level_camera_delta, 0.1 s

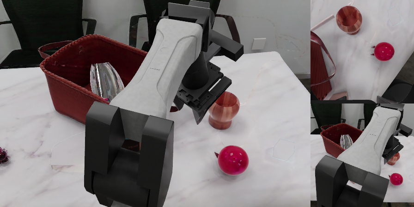R 76 458 466, 29 92 28, 66 2 -75, 56. Camera 675, 0 68 74, 100 0 0

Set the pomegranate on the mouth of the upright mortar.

R540529508501547497510
